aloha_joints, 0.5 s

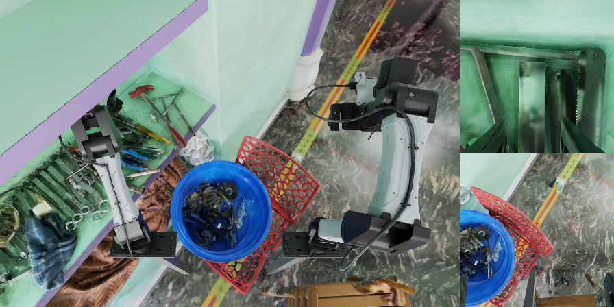R joints -13 76 99 -84 -6 -11, 273 -325 306, 47 0 -88, -1 -100 -1, 98. L joints 18 140 122 -58 -19 -39, 487 495 41, 12 38 -92, 86 -49 -9, 39. Camera -146 6 868, 49 -1 -87, 0 -100 1
[0.316, 2.438, 2.128, -1.013, -0.328, -0.677, 0.40, -0.233, 1.335, 1.722, -1.473, -0.109, -0.193, 1.00]

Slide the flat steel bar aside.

[0.319, 2.437, 2.080, -0.953, -0.318, -0.676, 0.41, -0.233, 1.335, 1.722, -1.473, -0.109, -0.193, 1.00]
